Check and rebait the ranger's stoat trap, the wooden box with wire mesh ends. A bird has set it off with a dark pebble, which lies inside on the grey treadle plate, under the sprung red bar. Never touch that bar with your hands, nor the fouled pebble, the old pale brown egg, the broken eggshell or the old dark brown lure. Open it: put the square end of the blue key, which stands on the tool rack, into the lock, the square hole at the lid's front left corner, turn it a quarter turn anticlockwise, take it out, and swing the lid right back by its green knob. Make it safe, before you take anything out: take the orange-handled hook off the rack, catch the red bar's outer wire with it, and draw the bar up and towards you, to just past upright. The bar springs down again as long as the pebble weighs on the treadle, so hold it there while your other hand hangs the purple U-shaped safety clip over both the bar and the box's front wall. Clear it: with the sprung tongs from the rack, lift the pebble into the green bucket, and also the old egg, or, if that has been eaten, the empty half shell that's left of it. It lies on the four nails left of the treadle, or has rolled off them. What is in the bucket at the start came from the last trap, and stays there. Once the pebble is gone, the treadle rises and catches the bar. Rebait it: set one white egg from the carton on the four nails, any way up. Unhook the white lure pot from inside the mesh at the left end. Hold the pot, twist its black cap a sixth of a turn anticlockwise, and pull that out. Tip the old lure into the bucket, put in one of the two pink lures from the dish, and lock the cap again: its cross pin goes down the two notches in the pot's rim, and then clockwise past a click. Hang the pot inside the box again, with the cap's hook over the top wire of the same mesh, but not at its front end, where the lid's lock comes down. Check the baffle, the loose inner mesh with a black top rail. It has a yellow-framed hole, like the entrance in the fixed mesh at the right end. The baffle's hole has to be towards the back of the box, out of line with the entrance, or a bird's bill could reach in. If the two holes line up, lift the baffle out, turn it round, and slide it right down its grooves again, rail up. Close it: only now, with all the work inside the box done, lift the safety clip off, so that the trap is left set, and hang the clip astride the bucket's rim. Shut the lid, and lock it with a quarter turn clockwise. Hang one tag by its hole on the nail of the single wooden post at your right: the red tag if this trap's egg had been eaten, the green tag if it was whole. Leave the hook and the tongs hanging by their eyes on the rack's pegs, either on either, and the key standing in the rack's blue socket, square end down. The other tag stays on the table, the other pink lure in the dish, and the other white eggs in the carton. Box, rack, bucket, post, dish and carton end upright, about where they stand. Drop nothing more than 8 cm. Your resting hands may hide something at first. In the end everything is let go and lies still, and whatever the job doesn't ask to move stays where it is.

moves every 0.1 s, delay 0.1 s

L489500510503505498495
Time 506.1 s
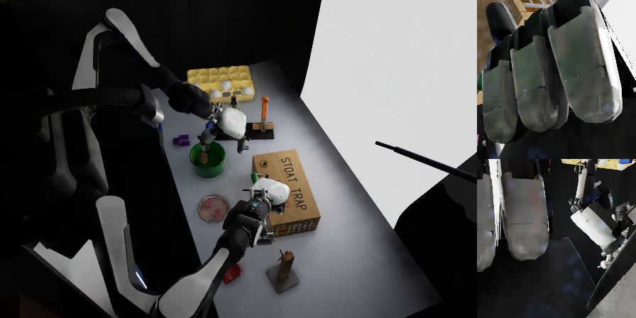C554 R511724367460588524445498417095 L484729432486584448598518503094

L478500520506511495495
R498501500 L478501521505509496500
L480500525507509496495
L483500526507511495495
L484500526507511496494
